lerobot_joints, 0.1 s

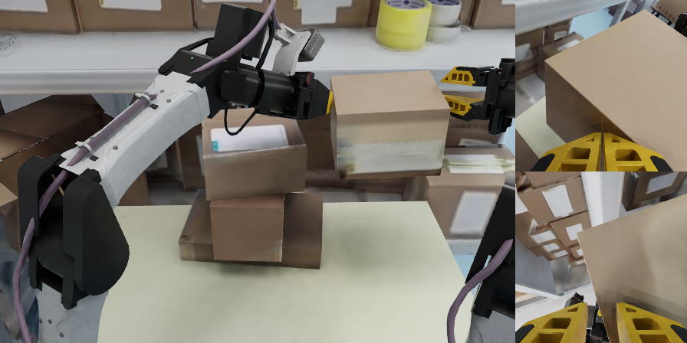R joints -32 102 115 -61 -73 57, 411 -299 411, 67 71 -21, -32 2 -95, 18. L joints -30 111 120 -37 32 -9, 422 -116 379, 39 -84 -39, -76 -53 37, 0. Camera -248 -24 740, 80 2 -60, 2 -100 0
{"right_j1.pos": -32.1, "right_j2.pos": 102.4, "right_j3.pos": 114.6, "right_j4.pos": -60.7, "right_j5.pos": -73.0, "right_j6.pos": 56.9, "right_grip.pos": 19, "left_j1.pos": -30.1, "left_j2.pos": 111.0, "left_j3.pos": 120.5, "left_j4.pos": -36.7, "left_j5.pos": 32.2, "left_j6.pos": -8.6, "left_grip.pos": 0}

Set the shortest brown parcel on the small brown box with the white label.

{"right_j1.pos": -26.1, "right_j2.pos": 101.0, "right_j3.pos": 117.7, "right_j4.pos": -56.1, "right_j5.pos": -73.7, "right_j6.pos": 65.5, "right_grip.pos": 20, "left_j1.pos": -27.6, "left_j2.pos": 108.2, "left_j3.pos": 122.7, "left_j4.pos": -38.1, "left_j5.pos": 40.9, "left_j6.pos": -8.3, "left_grip.pos": 0}
